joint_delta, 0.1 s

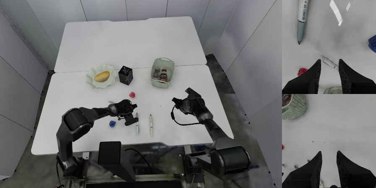R joints 8 73 -42 0 40 43, 275 -269 149, 40 5 -91, -52 -81 -28, 26. L joints -52 114 -70 29 46 86, 302 50 50, 34 11 -94, -40 92 -3, 33. Camera -124 -49 963, 52 0 -86, -2 -100 -1

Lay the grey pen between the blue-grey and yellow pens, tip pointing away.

R500500500500500500501 L560522440425550503499
